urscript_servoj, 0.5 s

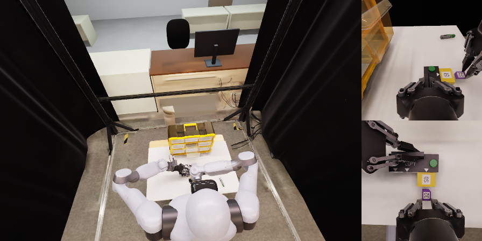R joints 7 62 -77 108 148 -5 67, 307 -35 37, 3 0 -100, 4 -100 0, 23. L joints -3 -48 79 -83 -48 -3 27, 420 -10 45, 1 -76 -65, -100 -2 1, 13. Camera -80 74 1383, 63 -3 -78, -9 -100 -3
servoj([0.1172, 1.0778, -1.3503, 1.8805, 2.5836, -0.0801, 1.1700]) # right
rq_move(190) # right
servoj([-0.0592, -0.8428, 1.3849, -1.4451, -0.8337, -0.0547, 0.4737]) # left
rq_move(218) # left

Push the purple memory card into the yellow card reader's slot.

servoj([0.1231, 1.0882, -1.3432, 1.8591, 2.5926, -0.0940, 1.1681]) # right
rq_move(201) # right
rq_move(251) # left
